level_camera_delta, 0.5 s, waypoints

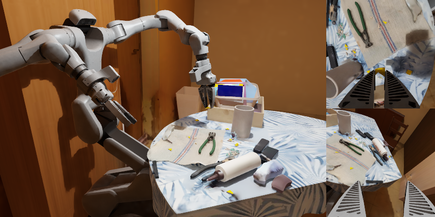R -117 319 729, 71 65 -26, -2 -34 -94, 119. L 240 379 1087, 20 98 -9, -69 20 69, 26. Camera 510, 0 34 94, 100 0 0

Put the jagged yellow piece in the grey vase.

L614450439489492483495
